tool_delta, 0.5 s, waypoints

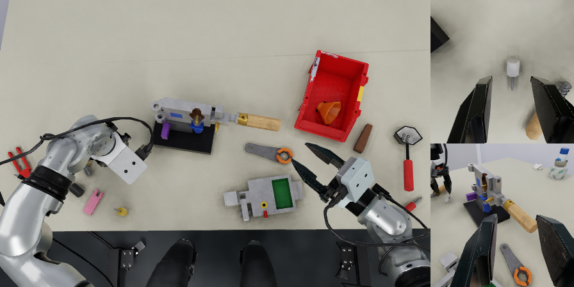R 153 639 150, -73 12 68, 68 0 73, 35. L -203 770 181, 2 100 1, -67 2 -74, 35. Camera 823, 0 97 26, 100 0 0

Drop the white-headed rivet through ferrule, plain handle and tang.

R500499500500500500500 L494502499499499498501
